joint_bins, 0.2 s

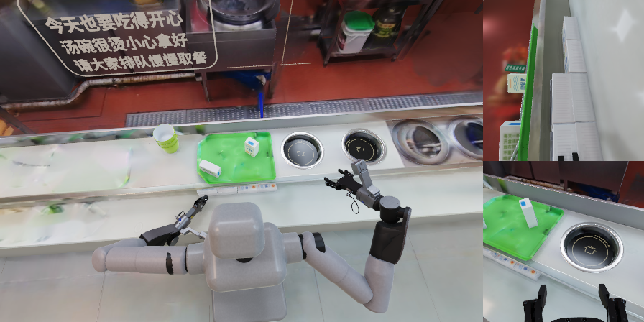R joints -62 44 100 -125 55 59 63, 271 -402 350, 75 36 -55, 41 -91 -4, 68. L joints -34 75 101 -105 35 4 48, 338 169 58, 73 -68 -10, -12 1 -99, 10. Camera -118 5 1322, 46 -3 -89, -10 -99 -2

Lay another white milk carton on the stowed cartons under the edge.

146 124 86 117 153 113 86 224 114 173 121 90 93 96 78 37
